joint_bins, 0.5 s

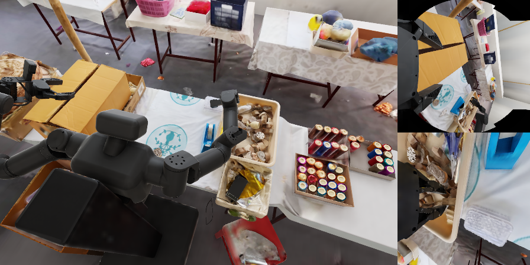R joints -64 -30 58 -49 46 0 67, 681 -332 74, 35 -19 -91, 90 35 27, 40. L joints 64 48 119 -137 83 74 -43, 267 429 430, 75 -32 -58, -41 -91 -2, 108. Camera -215 -385 1190, 50 17 -85, 33 -95 0

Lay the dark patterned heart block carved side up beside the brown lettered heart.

125 134 130 144 129 122 120 93 128 128 128 128 128 128 128 255
